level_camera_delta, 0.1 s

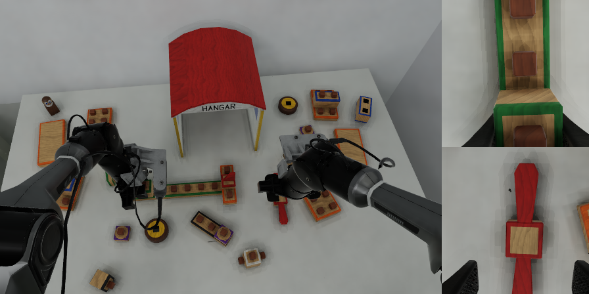R 141 696 296, -7 98 20, 99 5 9, 60. L -183 738 323, 17 99 1, 8 -1 -100, 31. Camera 772, 0 86 51, 100 0 0

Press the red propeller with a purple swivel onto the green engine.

R502502496497502496502 L499504498500500500469
